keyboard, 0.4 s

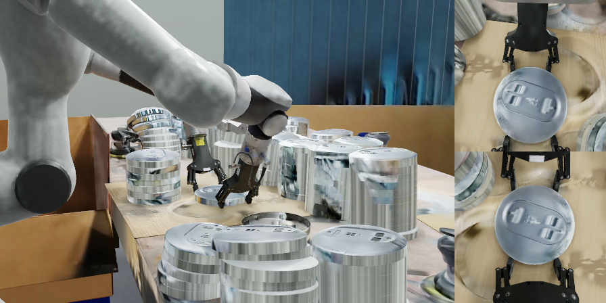R 22 368 1206, -24 87 43, 87 0 49, 69. L -48 366 1332, 25 87 -43, -87 0 -49, 69. Camera 385, 0 20 98, 100 0 0

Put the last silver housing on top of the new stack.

R> a1 r2 w2 x21 L> s2 x20
